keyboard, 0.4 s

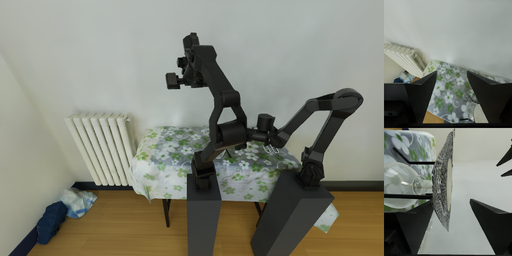R 175 368 635, -89 8 46, -8 -100 4, 70. L -31 153 664, -25 56 79, 95 0 30, 60. Camera 520, 0 49 87, 100 0 0

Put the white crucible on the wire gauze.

R> d4 r2 k1 l1
